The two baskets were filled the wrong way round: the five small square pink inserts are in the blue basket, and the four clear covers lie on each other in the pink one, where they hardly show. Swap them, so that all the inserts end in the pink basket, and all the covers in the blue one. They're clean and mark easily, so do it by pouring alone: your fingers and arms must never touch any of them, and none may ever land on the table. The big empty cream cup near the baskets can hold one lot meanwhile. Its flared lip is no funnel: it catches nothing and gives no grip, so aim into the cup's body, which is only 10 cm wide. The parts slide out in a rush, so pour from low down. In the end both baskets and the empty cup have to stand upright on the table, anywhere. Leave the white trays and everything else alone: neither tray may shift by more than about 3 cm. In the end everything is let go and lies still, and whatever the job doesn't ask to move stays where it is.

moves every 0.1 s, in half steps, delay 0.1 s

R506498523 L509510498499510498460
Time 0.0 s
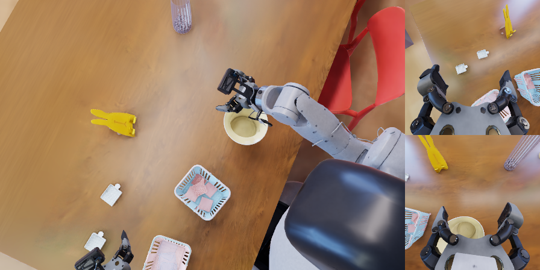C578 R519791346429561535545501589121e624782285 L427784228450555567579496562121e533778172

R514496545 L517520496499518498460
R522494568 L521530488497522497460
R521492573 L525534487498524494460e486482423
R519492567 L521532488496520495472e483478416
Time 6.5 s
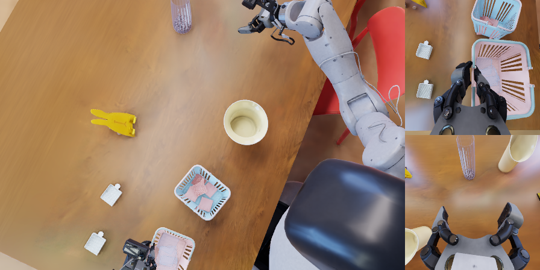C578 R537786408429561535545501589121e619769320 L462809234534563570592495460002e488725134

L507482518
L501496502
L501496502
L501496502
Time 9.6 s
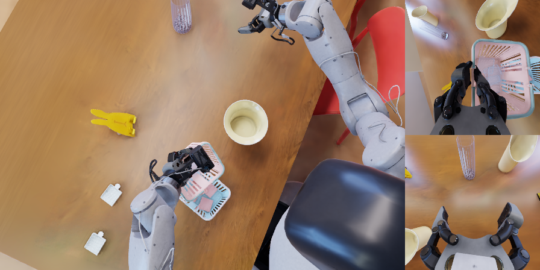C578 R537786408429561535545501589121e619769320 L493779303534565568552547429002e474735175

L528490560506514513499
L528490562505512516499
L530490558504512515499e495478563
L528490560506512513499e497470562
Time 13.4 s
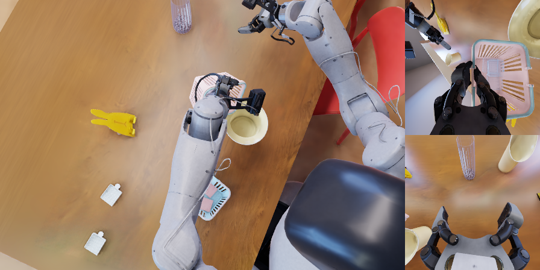C578 R537786408429561535545501589121e619769320 L525777353529572563478569431002e490718231

L553510498502528527499
L552510494503530526499
L552512491503530526499
L551512487504530527499
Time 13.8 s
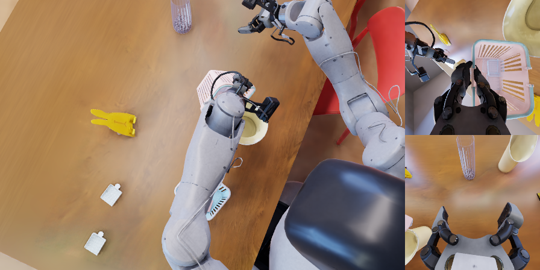C578 R537786408429561535545501589121e619769320 L536780352527576559452563439002e494713235

L551512484506530526499
L547512482506530523499
L543514483508528522499
L537514482508526519499e505498503
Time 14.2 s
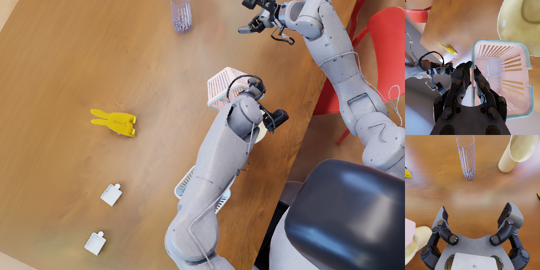C578 R537786408429561535545501589121e619769320 L546782349525578558430556455002e496710237

L536512481508524519499e501502502
L533512481509522514499
L529510482509520514499
L520510481509518514499
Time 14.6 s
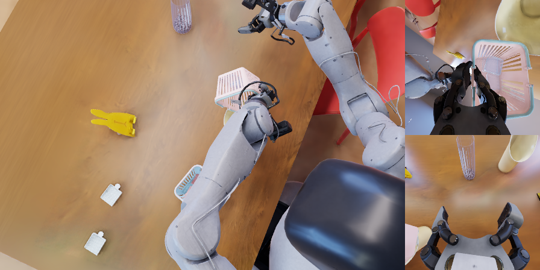C578 R537786408429561535545501589121e619769320 L552785345525577559418549471002e496709238

L520508481510518512499
L514508479514514507499
L511506478517510505499e475518479
L505508475517508502499e471524474
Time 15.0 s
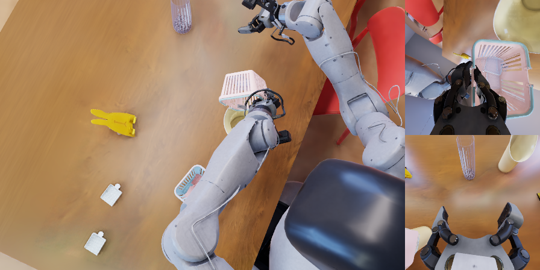C578 R537786408429561535545501589121e619769320 L556786340526571565412546486002e493710235

L508506472519508498499
L504506473520508499499
L503508472520506499499
L504508473519506498499
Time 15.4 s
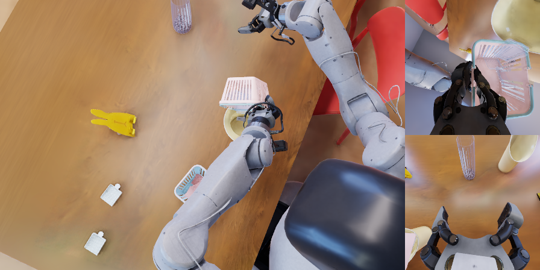C578 R537786408429561535545501589121e619769320 L556785336530560574412547498002e488714230

L504508473519506498499
L502506483512502498499
L502508483509502498499
L501502486512502498499
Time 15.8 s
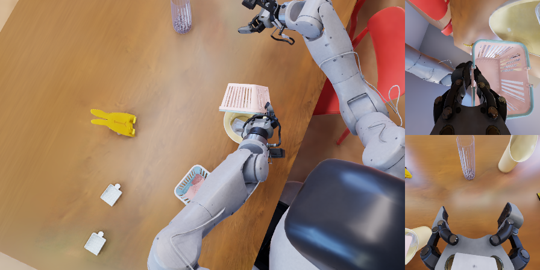C578 R537786408429561535545501589121e619769320 L556785332533551579413548505002e485717226

L500508482512502498499
L502506483512502498499
L502506483512502498499
L503504485514504499499
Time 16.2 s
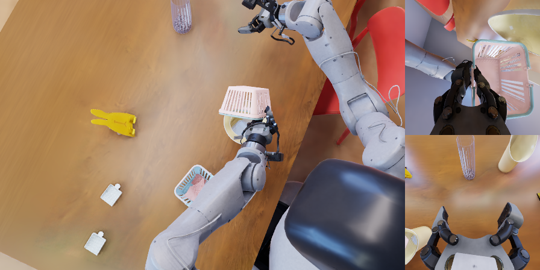C578 R537786408429561535545501589121e619769320 L556785330534544583413548510002e484719224

L501506489509502498499
L499506493
hold
L504500499
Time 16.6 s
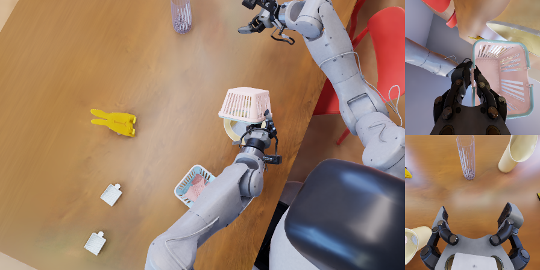C578 R537786408429561535545501589121e619769320 L556786328535541584413549513002e483721222

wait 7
L492484491498496494499
L486468483496490485499
L474450475494484477499
L469440468492480471499
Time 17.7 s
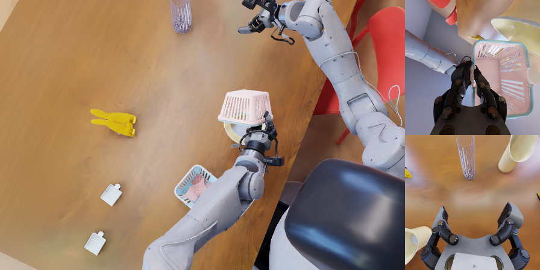C578 R537786408429561535545501589121e619769320 L553779324533540585420559503002e479720216

L465438467492480471499
L465440467493480469499
L461446468493480469499
L461454468492480468499
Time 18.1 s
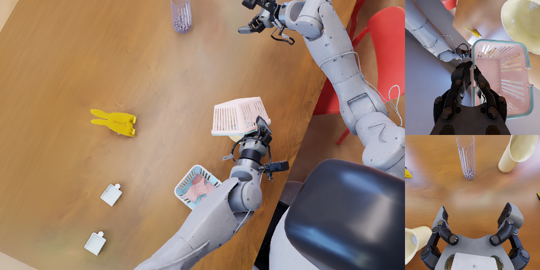C578 R537786408429561535545501589121e619769320 L546768319530538587433573491002e474719206

L459466466492478468499
L460474463492478468499
L458484462492480468499
L455488464492480468499
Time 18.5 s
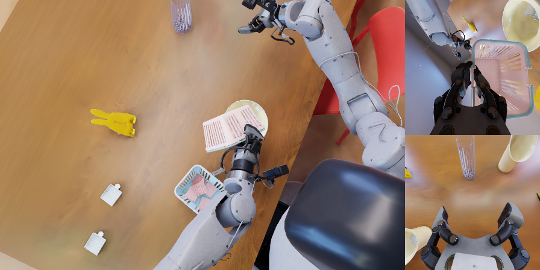C578 R537786408429561535545501589121e619769320 L536762311525538589457587475002e471721191

L452498464490478469499
L452500464492478468499e501522432
L454504463492478468499e504522429
L453506461491478466499
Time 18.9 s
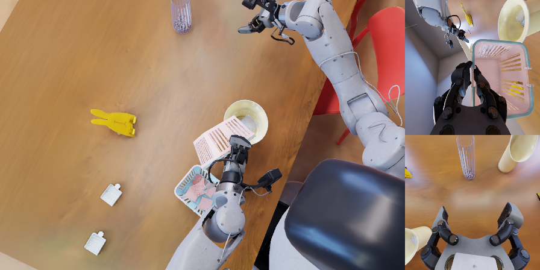C578 R537786408429561535545501589121e619769320 L526763305520538590479592466002e470723179

L451508462492480468499
L448508462492480468499
L449510459490478469499
L449510459490478469499
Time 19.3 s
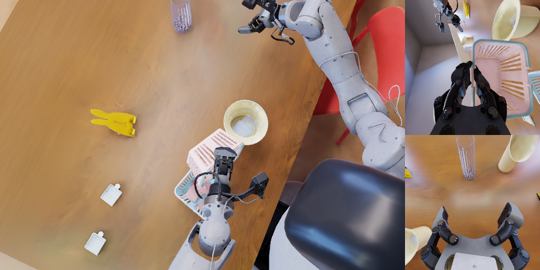C578 R537786408429561535545501589121e619769320 L515765297515540590506591459002e472724166

L449512459492480468499
L447512461493478469499
L446514459492478471499
L449516456490480469499
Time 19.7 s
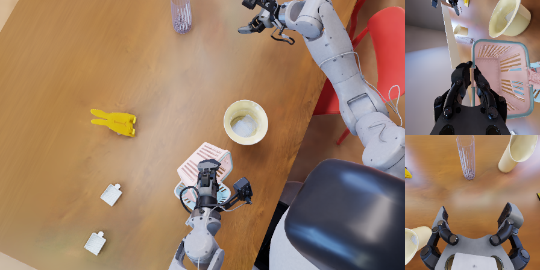C578 R537786408429561535545501589121e619769320 L503769288511543589536582456002e475722154

L445516457492478468499
L445518457493478469499e525494449
L443522456492478471499e525494451
L444524453490478469499
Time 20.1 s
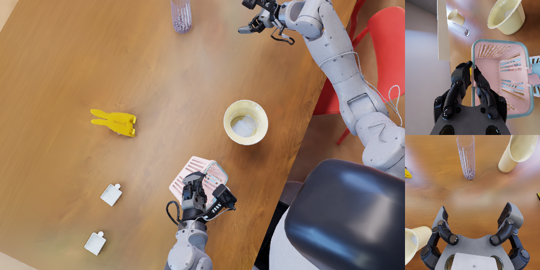C578 R537786408429561535545501589121e619769320 L493772280508546588557571458002e479720145

L444524453492478471499
L442526452492478471499
L445528452490480469499
L445528452492480471499
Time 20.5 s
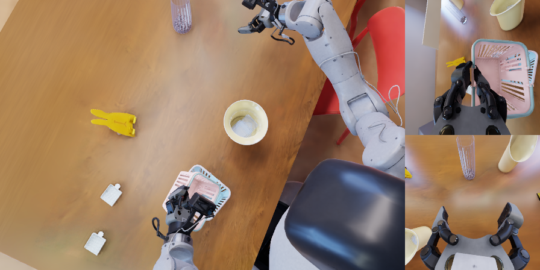C578 R537786408429561535545501589121e619769320 L482779270507550586577553463002e483717138

L463516471496486483499
L465520469495486484499
L461526459493484475499
L463520468495486484499
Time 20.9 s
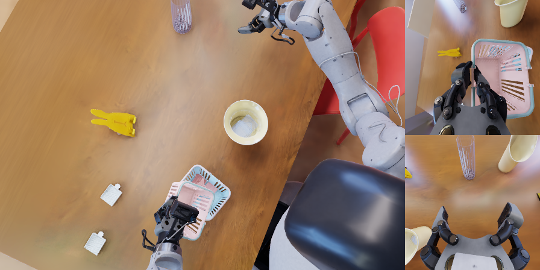C578 R537786408429561535545501589121e619769320 L475784262506553584588538470002e485715135

L466522468496486483499
L463530458494482474499
L464526465495486484499
L468526467495488484499
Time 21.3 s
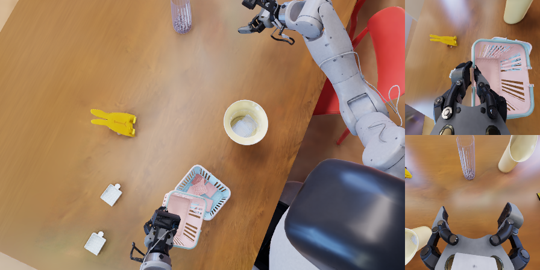C578 R537786408429561535545501589121e619769320 L468790255505556583595524478002e487714133

L467536460493484475499
L467530465493486482499
L471530464496486483499
L467538460495484478499
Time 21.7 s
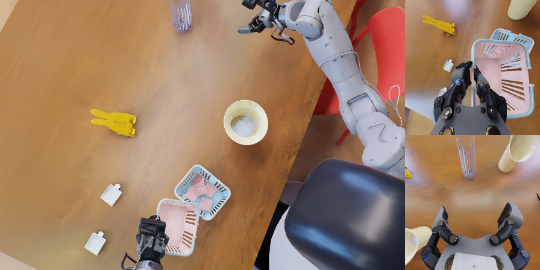C578 R537786408429561535545501589121e619769320 L463795249506558582598511485002e488714132

L470538463493486482499
L473538467496486483499
L472546463495486478499
L474544462493488482499
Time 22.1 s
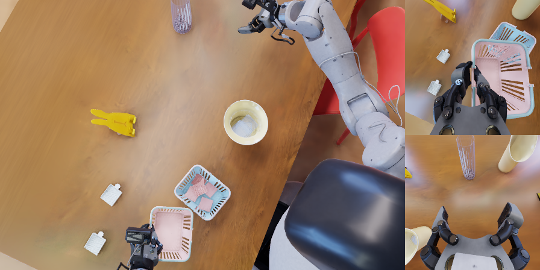C578 R537786408429561535545501589121e619769320 L458805240507560579600496495002e487715133

L476546471496488485499
L481556474496488485499
L482562471496490485499e498532510
L490536482498494491499e501522504
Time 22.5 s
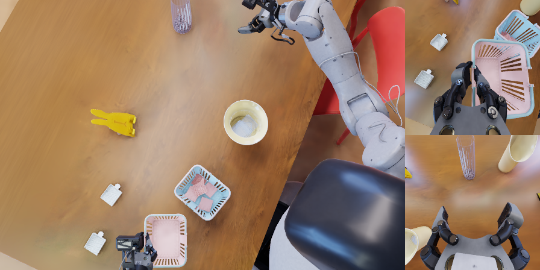C578 R537786408429561535545501589121e619769320 L454815235508562578599485502002e486718135

L494530492
L494532499
L497536497
L497530497
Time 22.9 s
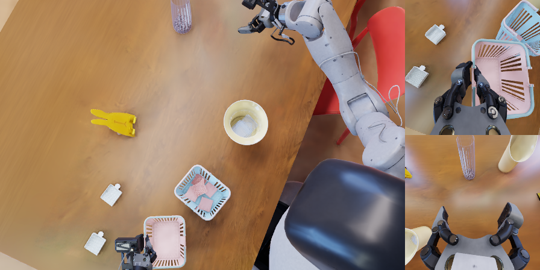C578 R537786408429561535545501589121e619769320 L453821234508562578599484503002e486722136

L497524497
L497520497
L497516497
L497514497
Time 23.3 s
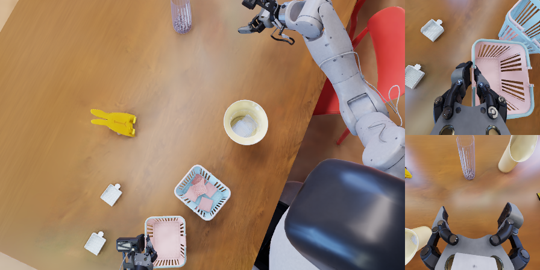C578 R537786408429561535545501589121e619769320 L453825234508562578599484503002e485725138

L497516497
L497516497
L497510497499498498499
L496504498
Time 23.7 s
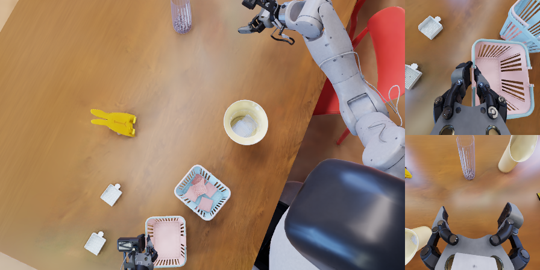C578 R537786408429561535545501589121e619769320 L453828234507562578599484503002e485726139

L497504497
L497504497
L497502497
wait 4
L499502498500500500540
L499502498500500500540
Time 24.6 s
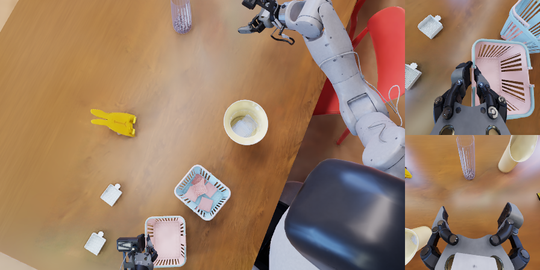C578 R537786408429561535545501589121e619769320 L453828233507563578599484504011e485726139

L501498502500500500538
L501498504502500499519
L501498504503500500507
hold
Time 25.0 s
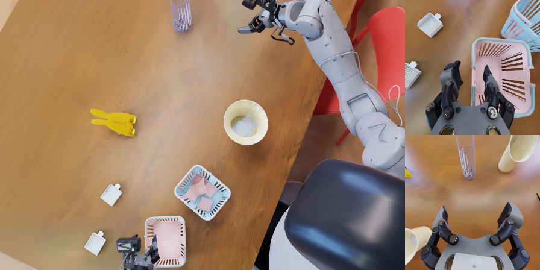C578 R537786408429561535545501589121e619769320 L453828233507562578599484504048e485726139

hold
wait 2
L497472500
L493446501
L498430520501506502500
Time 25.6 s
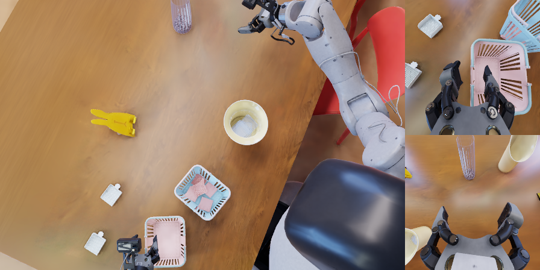C578 R537786408429561535545501589121e619769320 L453824233507563577599483504048e485724138

L512428537501514502500
L527454555503520500500
L533482563503522500500
L534498555502520499500
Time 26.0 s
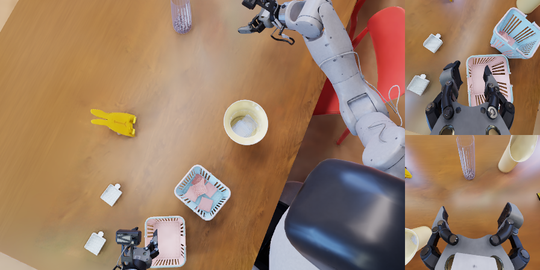C578 R537786408429561535545501589121e619769320 L458815242517562576598483491048e484722139

L530498553501520502500
L531498557501522502500
L531496554503520500500
L529498554501518502500e491532536
